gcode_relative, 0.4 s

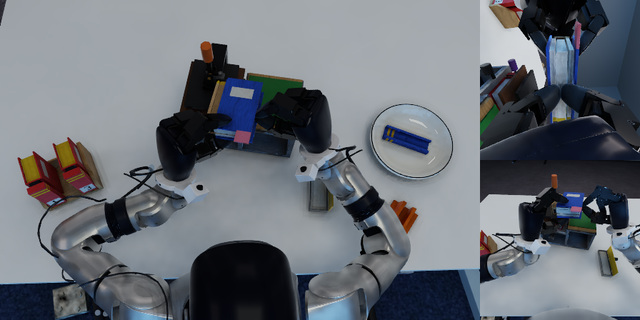R 314 -39 251, 33 94 -13, 15 8 99, 0, tips -11 82 124, -10 90 123, -49 43 59. L 287 16 254, 50 -86 1, 15 10 98, 31, tips 8 62 127, 9 102 134, 46 40 57. Camera 1 0 849, 36 -1 -93, -2 -100 0

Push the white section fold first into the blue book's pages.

T1 G91 G1 X-2.7 Y-10.4 Z0.3
T2 G91 G1 X0.1 Y-0.2 Z0.0 A0.0 B0.0 C0.0 S0.0
